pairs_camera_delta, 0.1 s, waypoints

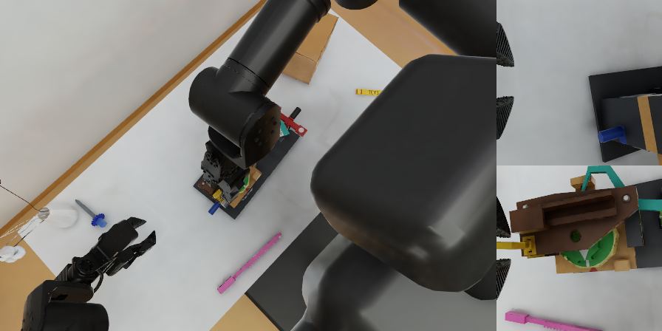R -67 59 802, -16 38 91, 72 68 -16, 22. L -264 165 907, 30 -23 93, 69 73 -4, 31. Camera 1049, 0 -20 -98

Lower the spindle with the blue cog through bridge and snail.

R: position x=-1 y=-9 z=-18 rotation rx=+0.2 ry=-0.2 rz=+0.2 grip=+1 | L: position x=-35 y=+9 z=+13 rotation rx=-0.3 ry=-22.0 rz=+22.1 grip=+1
